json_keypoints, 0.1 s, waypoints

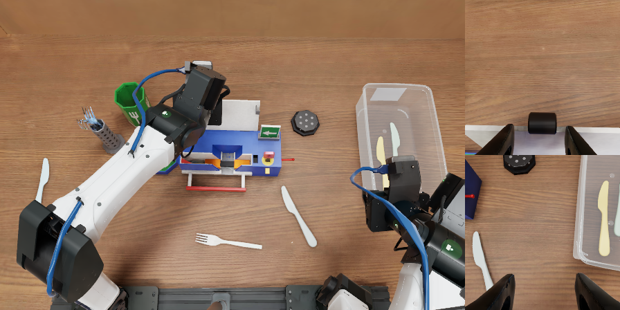R 209 -316 212, 57 5 -82, 9 -100 0, 43. L 440 42 190, 68 -2 -73, -5 -100 -1, 36. Camera 53 -32 861, 35 1 -94, -1 -100 -1
{"right": {"points": [140.8, -322.8, 310.9, 206.2, -285.0, 212.5, 211.7, -347.8, 212.2]}, "left": {"points": [358.5, 44.9, 277.7, 439.1, 13.9, 189.8, 441.8, 69.9, 190.4]}}

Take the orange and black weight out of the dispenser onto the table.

{"right": {"points": [141.0, -322.1, 311.7, 206.5, -284.0, 213.4, 212.0, -347.4, 213.0]}, "left": {"points": [333.8, 49.4, 306.5, 410.6, 12.4, 217.5, 418.2, 67.8, 218.6]}}
